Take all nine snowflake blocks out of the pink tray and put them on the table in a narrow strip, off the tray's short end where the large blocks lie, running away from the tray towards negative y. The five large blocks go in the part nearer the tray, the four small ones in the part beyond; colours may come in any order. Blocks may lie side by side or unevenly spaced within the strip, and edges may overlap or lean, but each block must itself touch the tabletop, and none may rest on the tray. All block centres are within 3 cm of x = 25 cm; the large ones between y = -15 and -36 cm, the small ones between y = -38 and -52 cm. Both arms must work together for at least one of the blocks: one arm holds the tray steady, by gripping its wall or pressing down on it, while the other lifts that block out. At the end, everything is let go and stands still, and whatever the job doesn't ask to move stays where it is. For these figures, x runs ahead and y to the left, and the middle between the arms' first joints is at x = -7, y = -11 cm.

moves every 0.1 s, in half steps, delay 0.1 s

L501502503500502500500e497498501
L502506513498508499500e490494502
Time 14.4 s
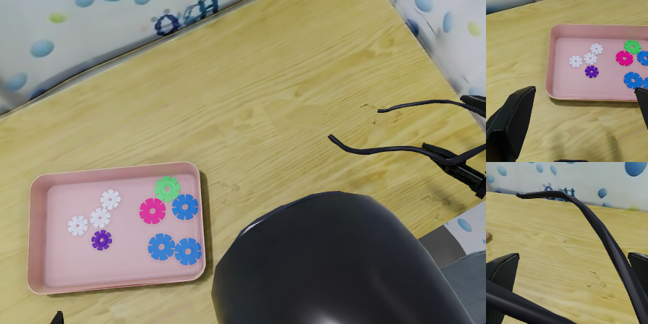C573 R564631304428527563567508573082e584632235 L439635248496560580600496508082e466632193

L504510527496518495500e480488503
L507516542493528492500e467480507
L511524551492534489500e460474511
L515532558493534487500e459470513
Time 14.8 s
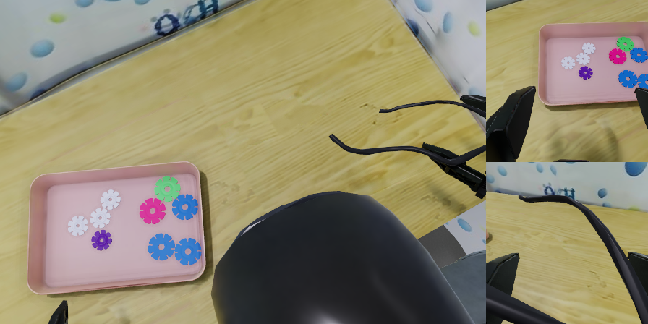C573 R564631304428527563567508573082e584632235 L440638254509563577600492495082e462629194

L518538561492534485500e458464516
L516542560490528484500e453458521
L512548554488520480500e456454524
L504550545487508482500e459452526
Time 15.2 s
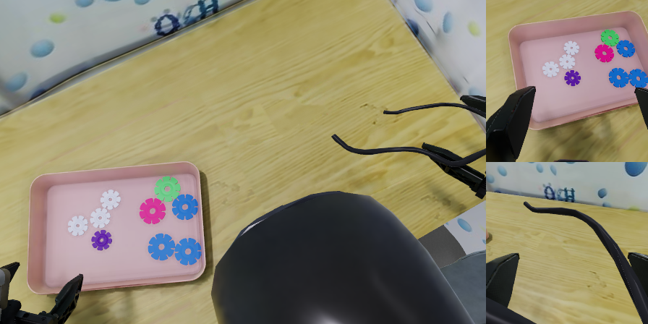C573 R564631304428527563567508573082e584632235 L442645263526567570597483480082e455623197

L490552536486498484500e463450528
L474552527486486488500e467450528
L456548515485478494500e473452529
L443542506486472501500e479456527
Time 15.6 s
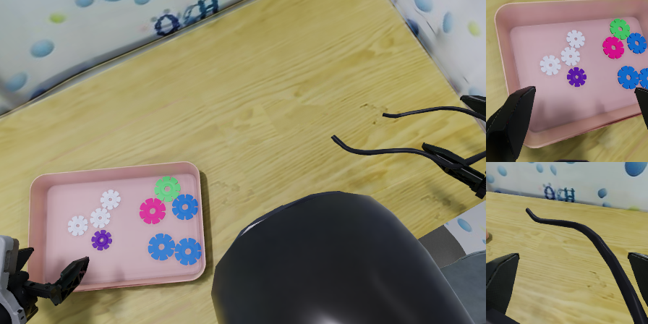C573 R564631304428527563567508573082e584632235 L438656268529574561595473487082e448613202

L436534498487470507500e483462523
L435524495490470511500e487468520
L442512494493476510500e492474516
L460502499498484508500e494482511
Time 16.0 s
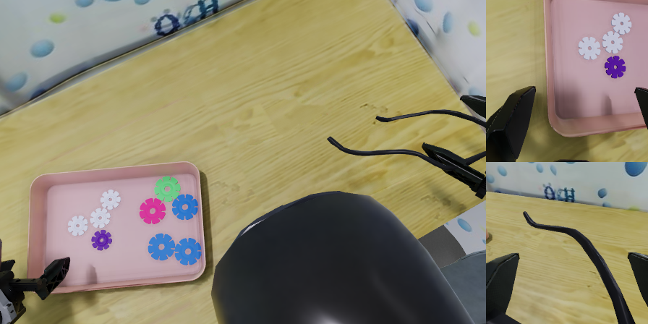C573 R564631304428527563567508573082e584632235 L429663266517580558597477503082e446607205

L478494504502492505500e497492505
L488490510504496505500
L491488509
L493488510
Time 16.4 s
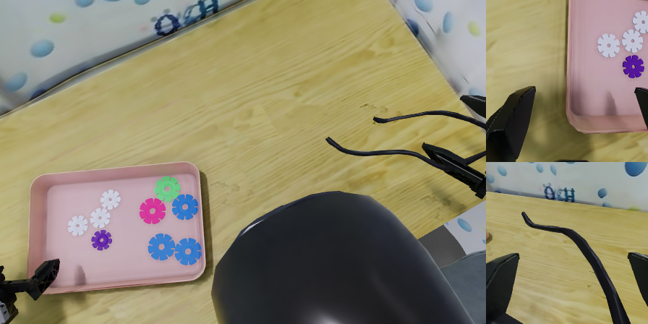C573 R564631304428527563567508573082e584632235 L426664265512581557597479509082e445606206

L495488509
L495490509
L495490509
L497494505
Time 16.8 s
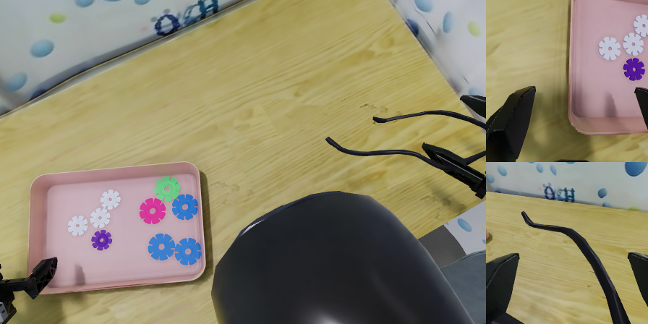C573 R564631304428527563567508573082e584632235 L425663265512581558597479509082e445606206

L498496504
hold
R497502501e499502502
R493504505499498506500e497506505
R482510513496496512500e495512513
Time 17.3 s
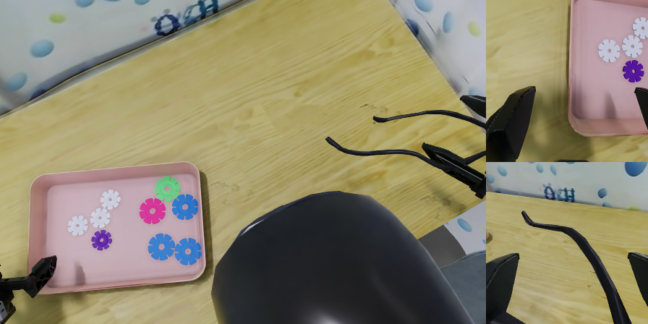C573 R564631305427527563567509573082e583633236 L425663266511581558597480509082e445606206

R470516518493494517500e491518522
R457524522491492522500e486522527
R443528527489490526500e482526534
R426532529485486528500e477528540
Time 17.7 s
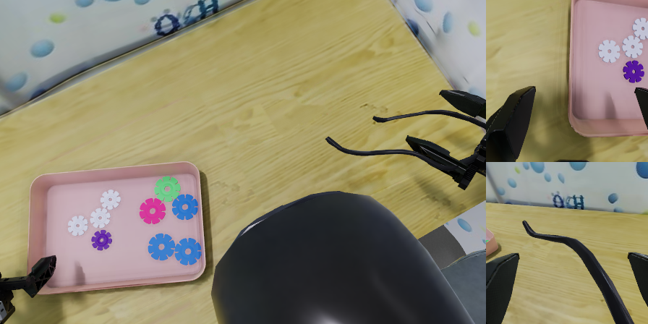C573 R557634309422519559562520576082e581636240 L425663266511580558598480509082e445606206

R410534529482480529500e473530547
R392536525481476528500e468528553
R374534520480470526500e463526557
R357532510477464522500e458524562
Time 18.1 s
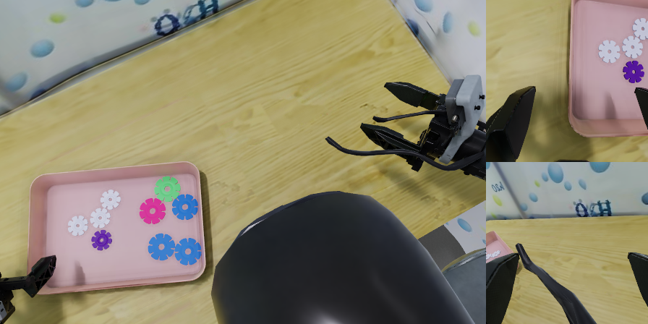C573 R540639315412510547547537580082e576641249 L425662266511580558598480509082e445606206

R344528497478458516500e453518568
R332524480479452509500e449514568
R327520463483448502500e444508568
R328518445488444493500e441500569
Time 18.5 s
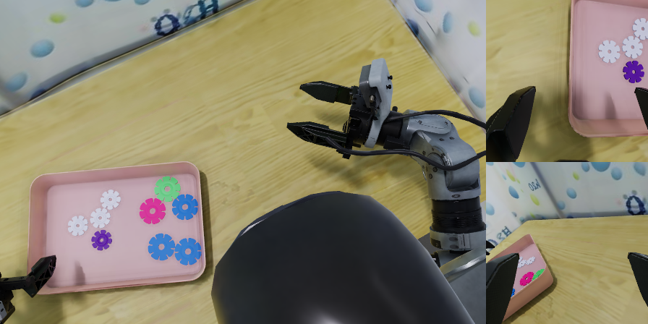C573 R512643314403506522522550584082e567643261 L425662266511580558598480509082e445606206

R332520428493444487500e438494567
R343522415500442479500e437486564
R360526406508442472500e436480561
R380532401516444465500e436474557
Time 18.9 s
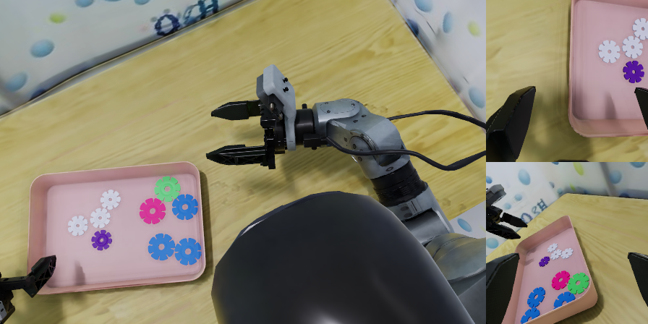C573 R488645305401514493501551586082e557642272 L425662266511580558598480509082e445606206

R402540403522448462500e437470551
R422546412528452460500e438466544
R444552425535458460500e443462540
R461554441539462460500e447462533
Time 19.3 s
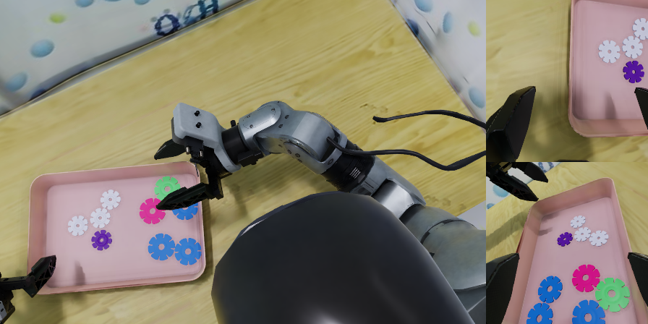C573 R469653288415541467483539591082e546636282 L425662266511580558598480509082e445606206

R474552459545468462500e449460528
R484550478546472463500e454460523
R493544492546476468500e458462519
R497536505543480473500e463464514
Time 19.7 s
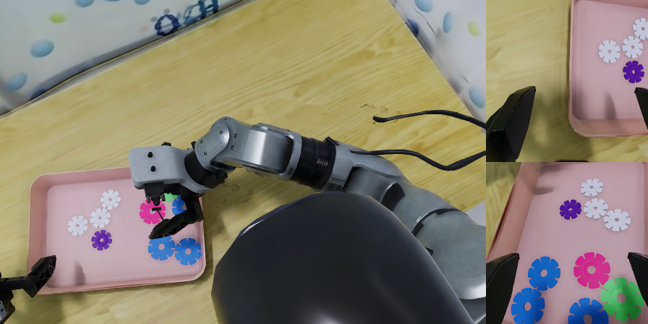C573 R466661283431564466474522594082e539631286 L425662266511580558598480509082e445606206

R500526513539486478500e471468512
R498516517533488484500e475472509
R496508516527492487500e478478507
R495500513519494494500e485484503
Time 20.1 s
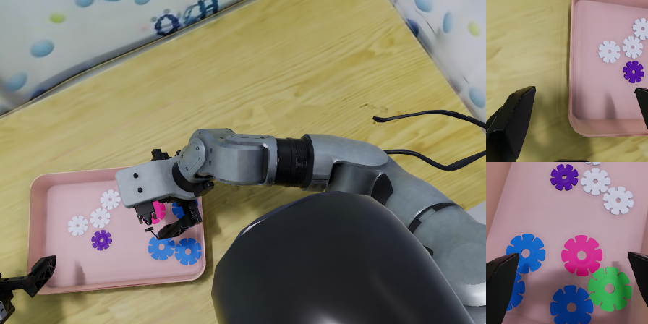C573 R467667284444579475468508595082e534626288 L425662266511580558598480509082e445606206

R493494510513496498500e491490504
R492490507508496502500
R491488509507498504500
R489484503504498505500
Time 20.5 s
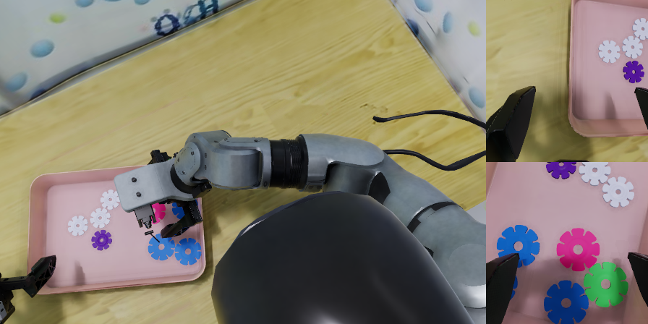C573 R467668285447582478467505594082e533625288 L425662266511580558598480509082e445606206

R489484503505498503500
R489486503505498503500
R491488504
R495492502
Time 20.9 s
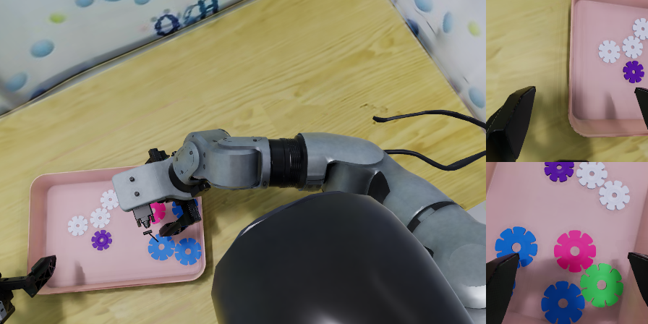C573 R467667285447582479467503594082e533625288 L425662266511580558598480509082e445606206

R496494500
R497496501
hold
hold
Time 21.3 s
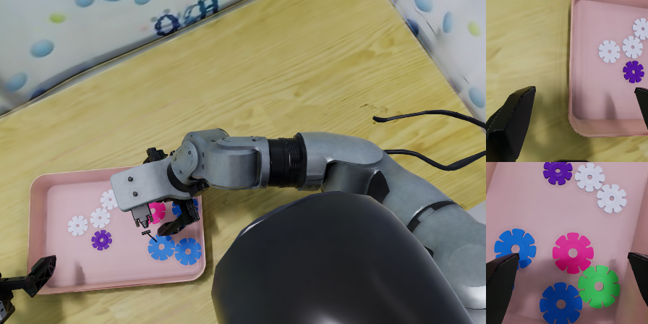C573 R466667285446582479466502594082e532624288 L425662266511580558598480509082e445606206

hold
hold
R500506500500500500469 L498506499500500500460
R500510500500500500469 L496512498500500500460
R498514499500500500483 L497518496498500499463
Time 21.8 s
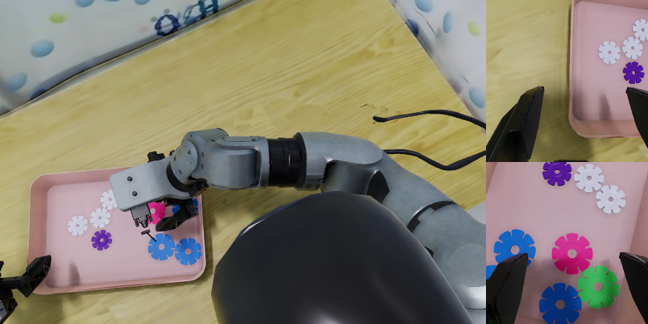C573 R466667285446582479466502594053e532624288 L425662267511580559598480509048e445606206

R500516500 L497520492498500499482
R501516498 L497520492498500499494
R503514499 L498518495
R502514496 L498516495
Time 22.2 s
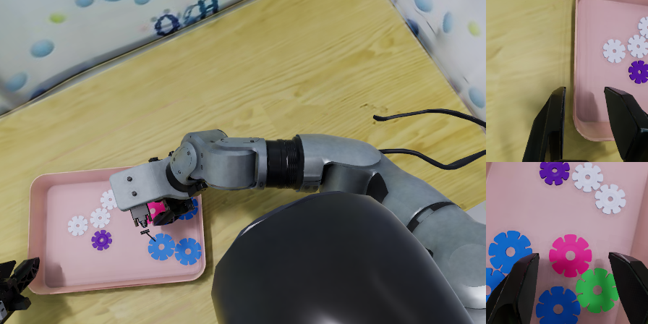C573 R465668285446582480467502594052e532625288 L424665266511580559598480509031e445607207

R501514498 L499516493
R501514498 L498514495
R503512499 L499514497
R504512497 L500514496
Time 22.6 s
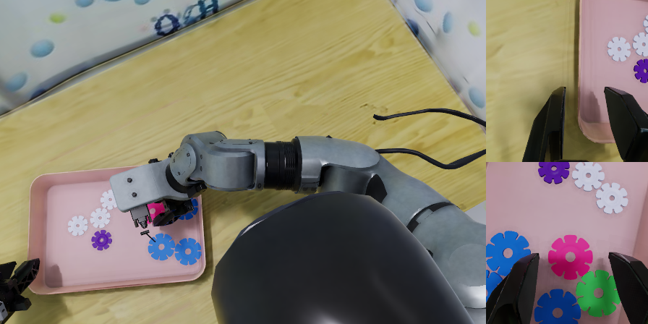C573 R465669286446582480467501594052e532625287 L423666266511580559598480509031e445609207

R504510497 L503512495
R504510497 L502510496499500497493
R502510496 L504512497499500497493
R502512496 L502514496
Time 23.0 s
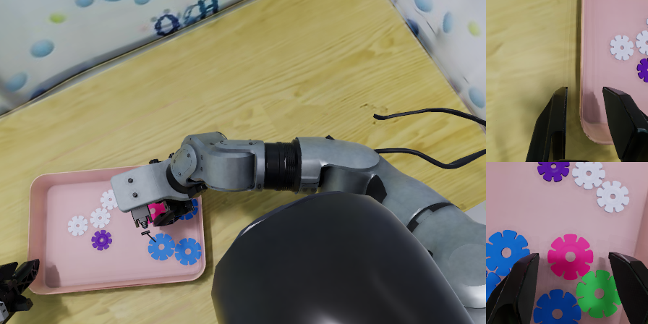C573 R465670286446582480467501594052e532626287 L423667266512580559598480509027e445609207

R502512496 L505514496
R503512499 L502512496
R501512498 L504514497
R502512496 L503512499
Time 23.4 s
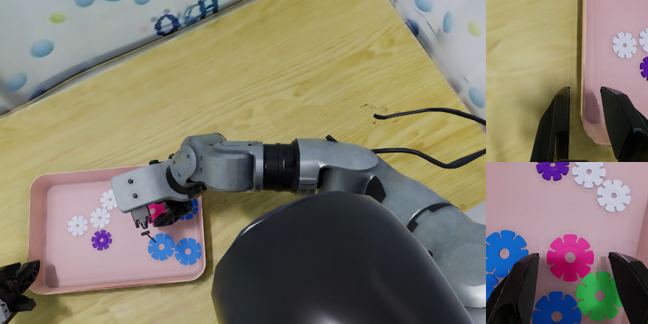C573 R465671286446582480467501594052e531626287 L423669265512580559597479509025e445610207

R503510495 L504510497500500500475
R504508497 L502508496498500499475
R504506497 L504506497498500499489
R504506497 L504506497
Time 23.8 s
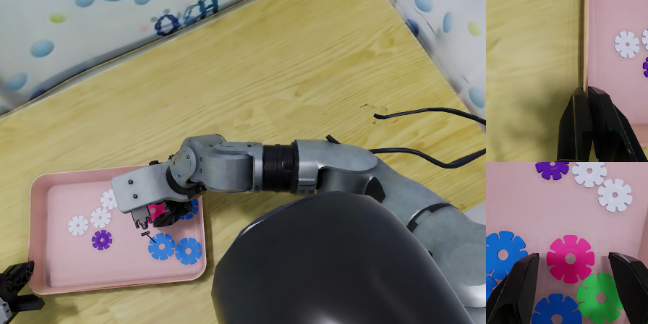C573 R465672286446582480467501594052e531626286 L423670266512580559598479508003e445611207

R504506497 L504506497
R504504497 L502504496
R501504498 L502504496
L502504496
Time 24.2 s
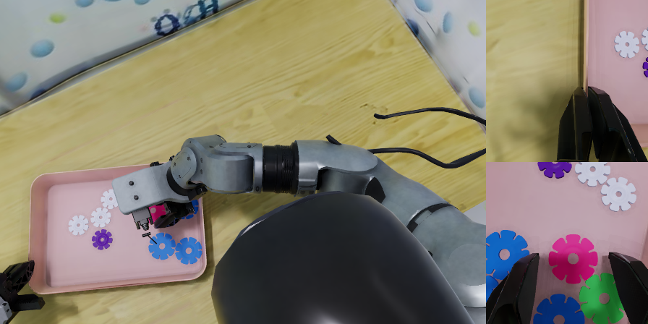C573 R465672285446582479467502594052e531626286 L423670266512580559597479508003e445611208

L502504496
L502504496
L502504496
L501504498
L501504498
L502504496
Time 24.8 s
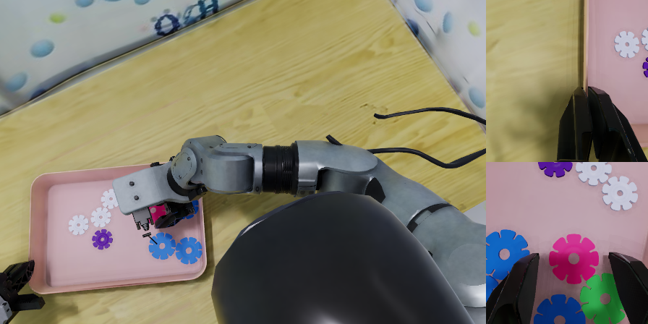C573 R465673285446582479467502594052e531626286 L423670266512580559597479508003e445611208

L502502496
L502502496
hold
R505506503
R509512505
R507518504
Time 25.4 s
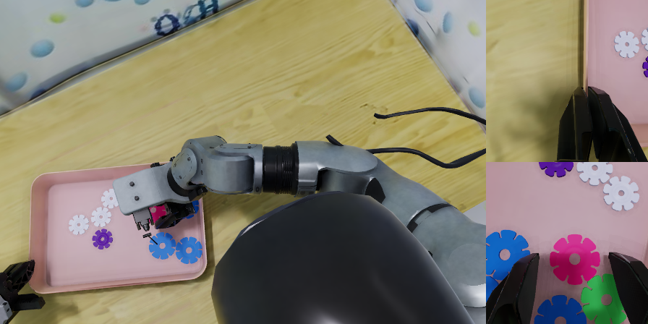C573 R465673285446582479466502594052e532626286 L423670266512580559597479508003e445611208

R504522505
R503516504500500500495
R504510502500500500495
R507508499499502497495
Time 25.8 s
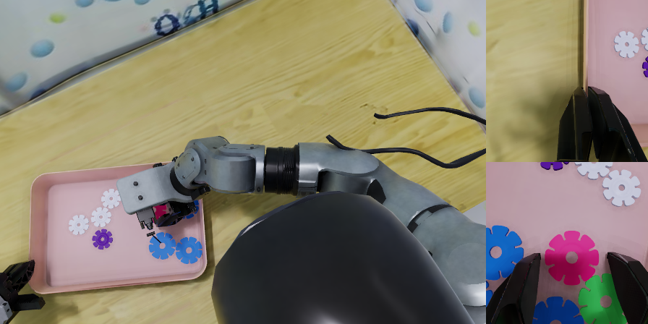C573 R465675286445581479466501594047e532627286 L423670266512580559597479508003e445611208

R507508499499502497495
R509510500498502495495
R509508500498502495495
R508508502498502495495
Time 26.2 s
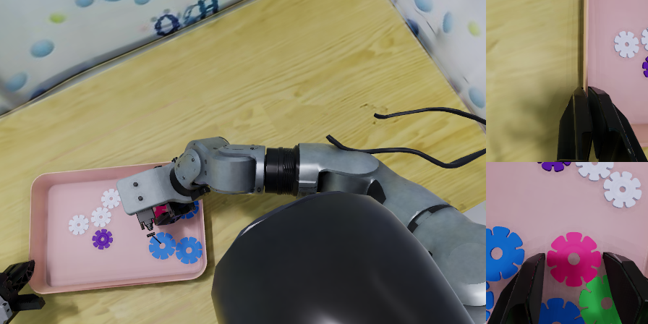C573 R465675286445581479466501594041e532627286 L423670266512580559597479508003e445611208

R506508501499502497495
R508508502499502497495
R507506499499502497495
R505506498499500497508
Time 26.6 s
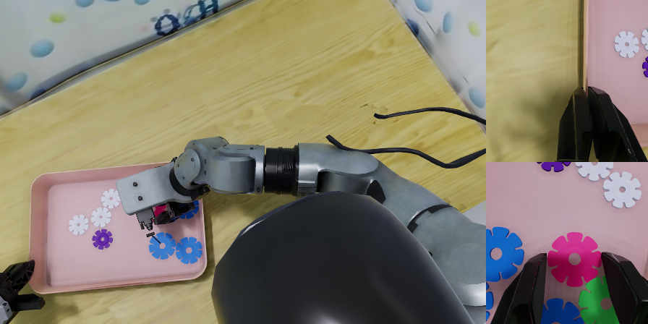C573 R465675286445581479466500594040e532627286 L423670266512580559597479508003e445611208

R502488496
R500470496
R497442496
R491418495
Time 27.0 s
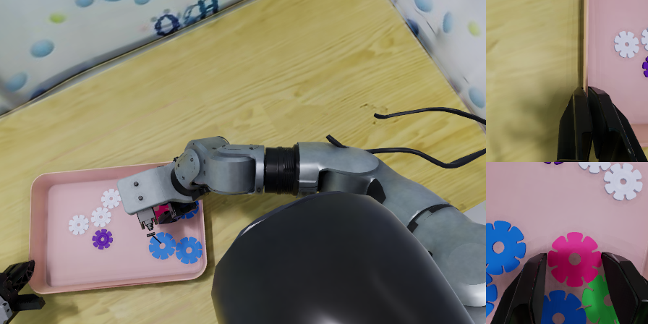C573 R467673286448583481467501594040e532626287 L423670266512580559597479508003e445611208

R487434495499498506500
R491464495497498505500
R490482497
R488482496499498506500
